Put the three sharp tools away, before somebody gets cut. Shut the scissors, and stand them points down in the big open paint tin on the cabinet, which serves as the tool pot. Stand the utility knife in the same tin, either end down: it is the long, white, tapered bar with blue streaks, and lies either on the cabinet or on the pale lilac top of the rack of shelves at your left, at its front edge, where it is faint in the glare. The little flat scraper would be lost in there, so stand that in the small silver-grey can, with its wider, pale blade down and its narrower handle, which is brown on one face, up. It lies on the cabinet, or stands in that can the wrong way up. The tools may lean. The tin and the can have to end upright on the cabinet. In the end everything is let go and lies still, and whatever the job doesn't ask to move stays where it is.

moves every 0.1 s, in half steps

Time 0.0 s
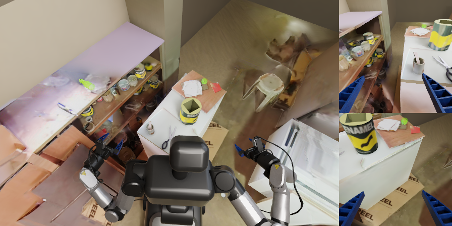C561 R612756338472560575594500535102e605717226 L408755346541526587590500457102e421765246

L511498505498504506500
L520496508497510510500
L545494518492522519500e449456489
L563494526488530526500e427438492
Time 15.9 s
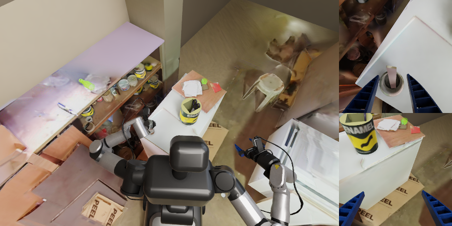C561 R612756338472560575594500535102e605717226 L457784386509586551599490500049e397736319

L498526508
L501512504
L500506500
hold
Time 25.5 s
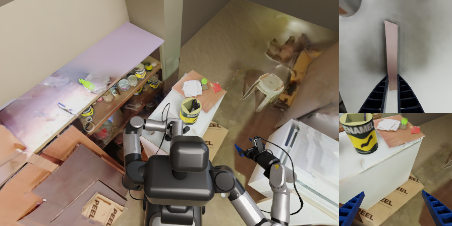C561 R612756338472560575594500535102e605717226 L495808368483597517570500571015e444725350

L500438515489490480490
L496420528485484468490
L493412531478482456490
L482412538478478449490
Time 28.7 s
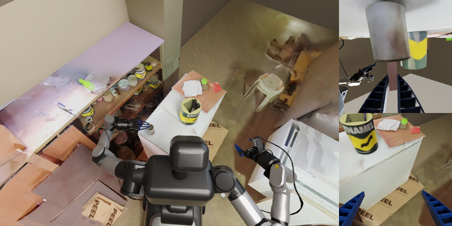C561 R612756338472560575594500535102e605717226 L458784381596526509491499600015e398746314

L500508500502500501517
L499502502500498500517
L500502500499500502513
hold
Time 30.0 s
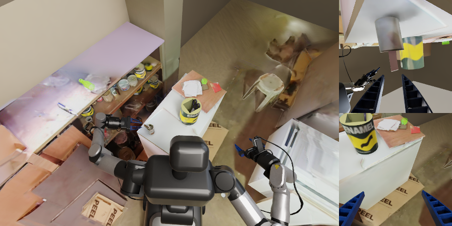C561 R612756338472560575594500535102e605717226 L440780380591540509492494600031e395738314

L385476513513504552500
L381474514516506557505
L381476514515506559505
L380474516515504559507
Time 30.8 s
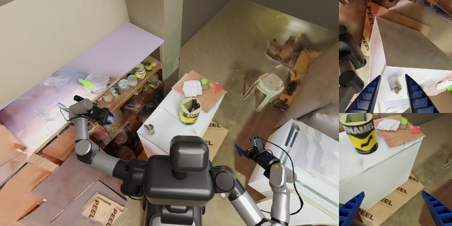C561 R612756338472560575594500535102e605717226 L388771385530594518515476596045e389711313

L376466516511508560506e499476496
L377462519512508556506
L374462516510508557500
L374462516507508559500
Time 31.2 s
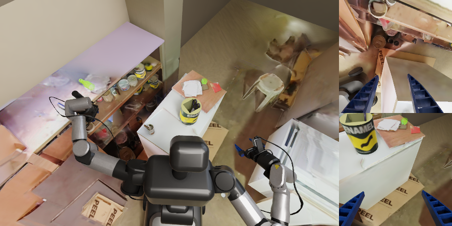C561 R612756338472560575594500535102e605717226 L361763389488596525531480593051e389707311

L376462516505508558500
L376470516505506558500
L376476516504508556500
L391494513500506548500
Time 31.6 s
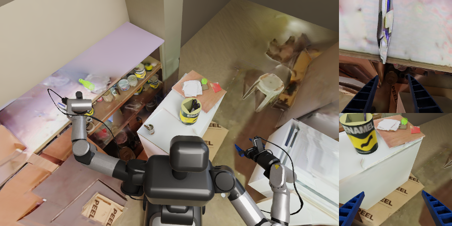C561 R612756338472560575594500535102e605717226 L334757393452582530542492590051e389706311

L405506511500504542500e500530506
L439514507500504527500
L461516503500502515500
L481508500500500506500
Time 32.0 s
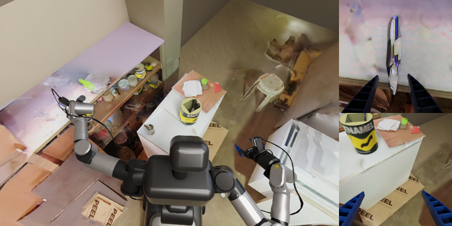C561 R612756338472560575594500535102e605717226 L322758394438572532545499589051e389710312

L496506499
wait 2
L499504502
L498508501
L498508501
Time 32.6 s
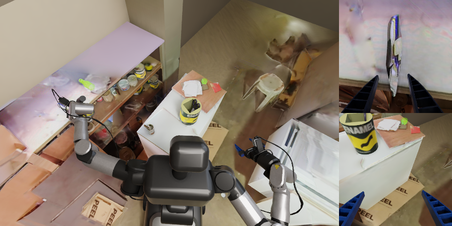C561 R612756338472560575594500535102e605717226 L322759394438572532545499589051e389711312

L498508499
L498510499
L498510501
L498510501
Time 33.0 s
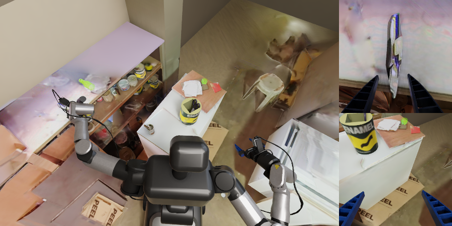C561 R612756338472560575594500535102e605717226 L321761395438572531545499590051e389711313

L499510502
L499508502
L498510499
L498510499
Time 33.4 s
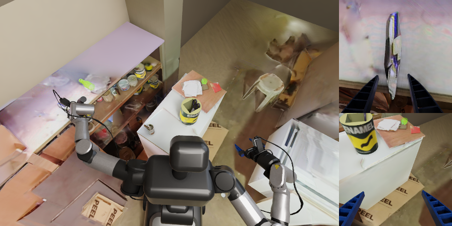C561 R612756338472560575594500535102e605717226 L321762395438572532545499589051e389712313

L498508499
L498508499
L498508499
L499510498
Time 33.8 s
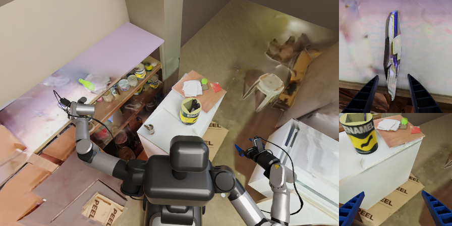C561 R612756338472560575594500535102e605717226 L321763395438572532545499589051e389713313

L499510498
L500510500
L500510500
L499510498
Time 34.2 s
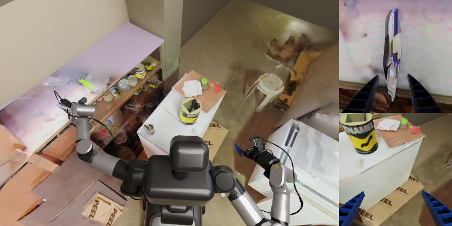C561 R612756338472560575594500535102e605717226 L321765395438572532545499589051e389713313

L499510498
L500510500
L500512500
L501510498
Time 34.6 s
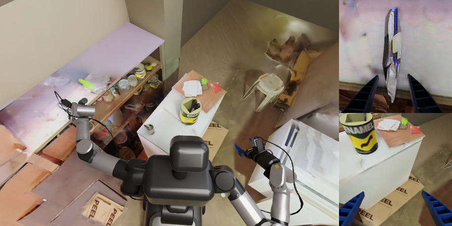C561 R612756338472560575594500535102e605717226 L321765395438571532545499589051e389714313

L500500500
hold
hold
hold
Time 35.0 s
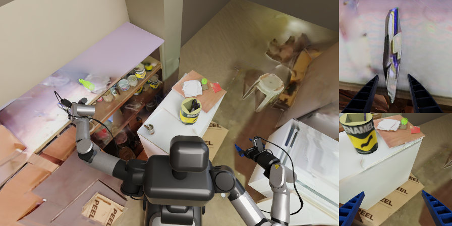C561 R612756338472560575594500535102e605717226 L321765395438572532545499589051e389714313

L500502500502500501460
L500500500502500501460
L500500500500500500464
L500500500500500500482
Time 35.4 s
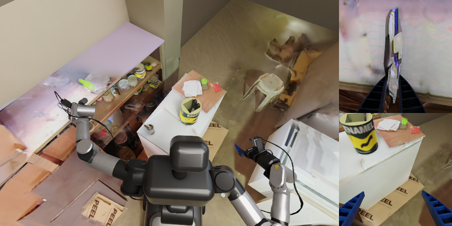C561 R612756338472560575594500535102e605717226 L321765395438571532545499590019e389714313

L500500500500500500482
L500500500500500500482
L502492501
L504484501
L525464508504500495490
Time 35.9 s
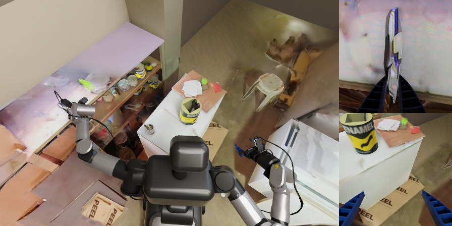C561 R612756338472560575594500535102e605717226 L322764395438572531544499590019e389713313

L542450513507498490490
L572440524511496485490
L596438527515494479490
L615440533516496474490
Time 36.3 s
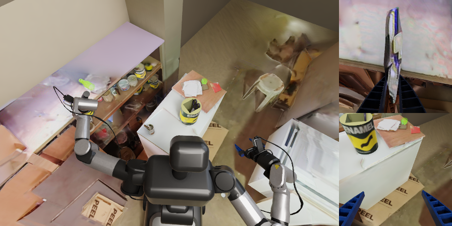C561 R612756338472560575594500535102e605717226 L339753399447578534539486591019e389708313

L621444529516496474490
L627450529515494471490
L628454527513494471490e511506520
L634460528514496469490e511510524
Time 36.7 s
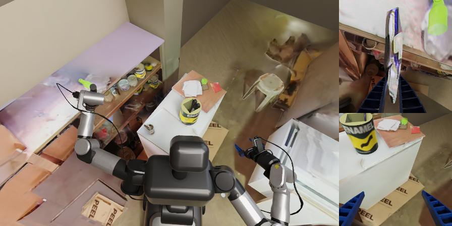C561 R612756338472560575594500535102e605717226 L365745404463584540529470591019e391707316

L634464527516496467490
L633468522514494467490
L635470523511496466490
L638474521509496465490
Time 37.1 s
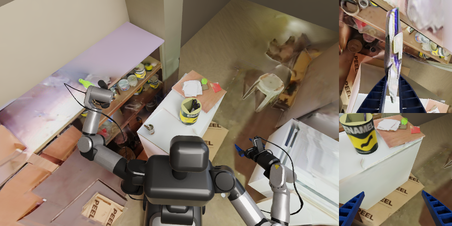C561 R612756338472560575594500535102e605717226 L393739408483588545514457589019e394708321

L638474521509494465490
L636478519507494464490
L637478517505494464490e526496531
L638478515502494465490e528490532
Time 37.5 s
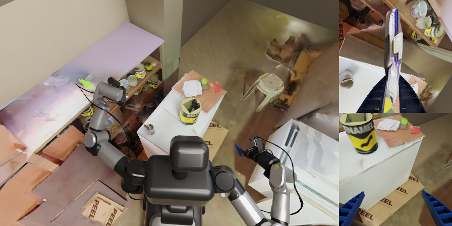C561 R612756338472560575594500535102e605717226 L422735412504588548496452588019e400709329

L634480512499492468490
L637480509497492468490
L638480507497492468490
L638478507495492469490
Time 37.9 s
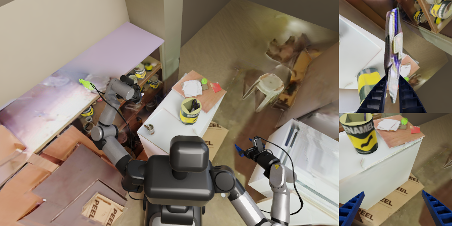C561 R612756338472560575594500535102e605717226 L450732414521586546477458588019e409709337

L639474505495492469490e546486533
L635472502494492471490e546480529
L630470500494490473490
L635468497494490473490
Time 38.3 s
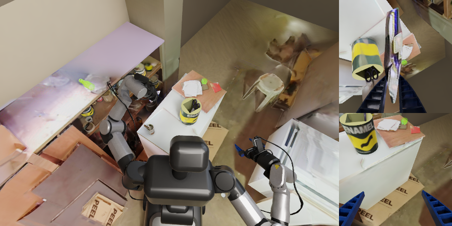C561 R612756338472560575594500535102e605717226 L479726414536582544462470587019e420707344

L635466495494490473490
L635466495492490472490
L633468495492490472490
L634476493491488474490
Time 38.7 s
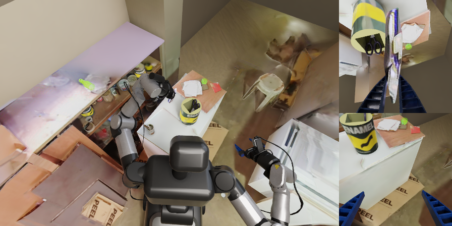C561 R612756338472560575594500535102e605717226 L507720413548576543449485585019e434706349

L635484491489488474490
L620494491491492476490
L602502494491492481490
L570504496493494488490
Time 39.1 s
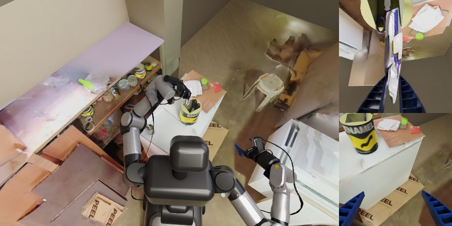C561 R612756338472560575594500535102e605717226 L530720411557571541442499582019e446707351

L545504495496498493490
L518500501
L506500502
hold
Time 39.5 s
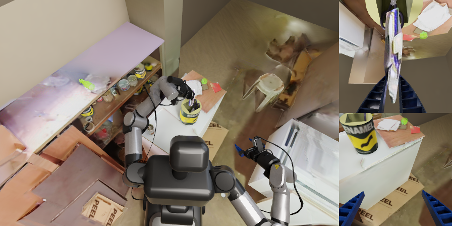C561 R612756338472560575594500535102e605717226 L534720411558570540442502581019e449708352

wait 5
L500512500
L500526500
L500558500
L499582502
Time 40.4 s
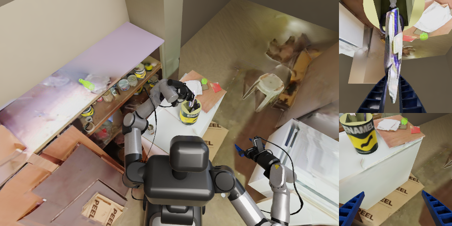C561 R612756338472560575594500535102e605717226 L535727411559570541442501581019e447713352

L498600499
L498604499
L497604497
L499602496
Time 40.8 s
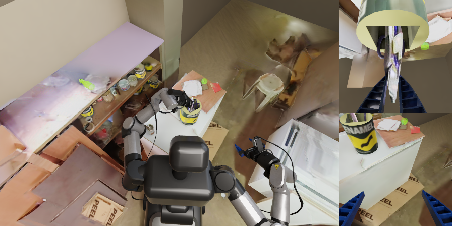C561 R612756338472560575594500535102e605717226 L534748412559570541441501581019e443726350

L501596496e498568485
L499594496e501566482
L502576494
L499562496
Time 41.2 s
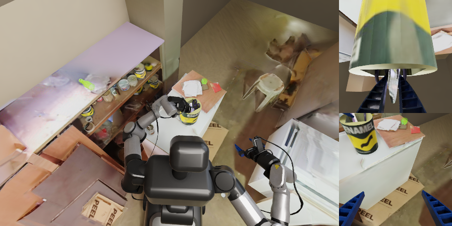C561 R612756338472560575594500535102e605717226 L534764412558570541441502581019e443737347

L501540496
L501524496
L501510496500500500517
L501506498499500502517
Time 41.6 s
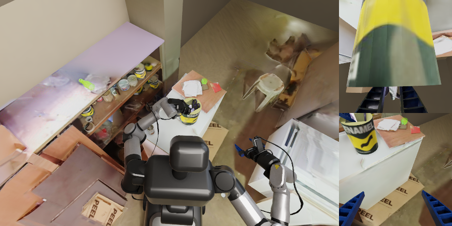C561 R612756338472560575594500535102e605717226 L534769412558570541441502581027e442739346

L501502498500500500513
hold
hold
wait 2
L495498496
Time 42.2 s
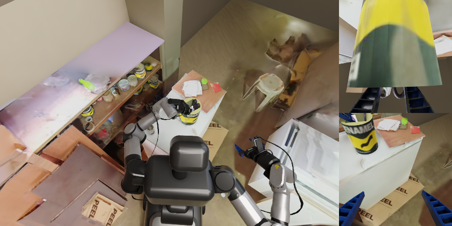C561 R612756338472560575594500535102e605717226 L534769411558570541441501581034e442739346

L492492493
L481474486500500500514
L471460479500500500514
L465448477500500500533
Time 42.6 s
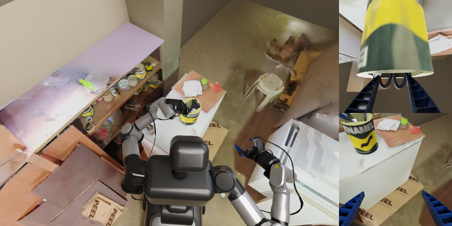C561 R612756338472560575594500535102e605717226 L530763408558570541441501581054e438738346

L462444474500500500527
L470452480500500500530
L479464485500500500518
L490482491500500500509
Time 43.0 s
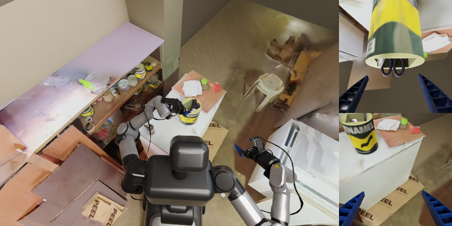C561 R612756338472560575594500535102e605717226 L524755404558571541441502581089e433735346

L497492497
hold
hold
hold
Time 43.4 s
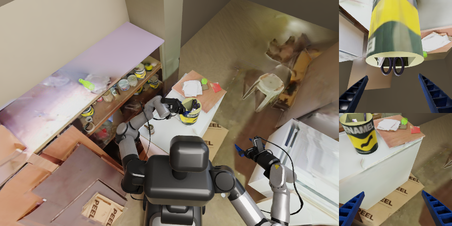C561 R612756338472560575594500535102e605717226 L524754404558570541441502581090e432734346

hold
hold
hold
hold
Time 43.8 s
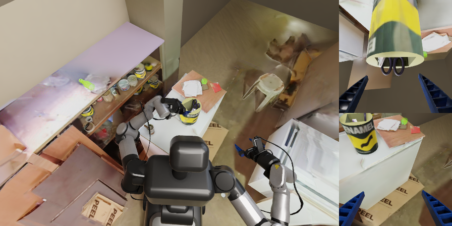C561 R612756338472560575594500535102e605717226 L524754404558571541441502581090e432734346

hold
hold
hold
hold
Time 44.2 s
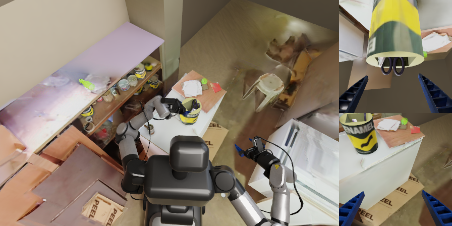C561 R612756338472560575594500535102e605717226 L524754404558571541441502581090e432734346

done
